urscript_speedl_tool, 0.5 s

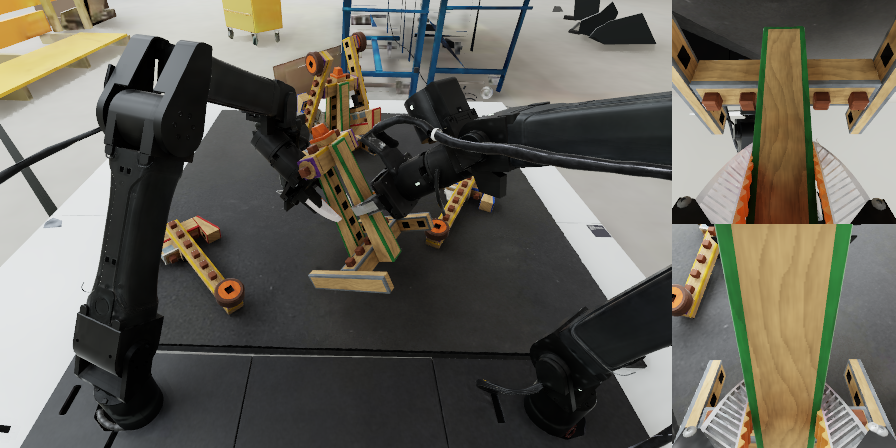R 54 361 484, -61 70 37, 53 1 85, 31. L 7 395 513, 72 52 -46, 53 1 85, 31. Camera 557, 0 64 77, 100 -1 0

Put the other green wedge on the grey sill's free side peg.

speedl(in_tool([0.020, 0.007, 0.000, -0.03, 0.06, -0.01]), a=5) # right
rq_move(201) # right
speedl(in_tool([-0.049, -0.006, 0.001, -0.01, -0.16, -0.17]), a=5) # left
rq_move(201) # left
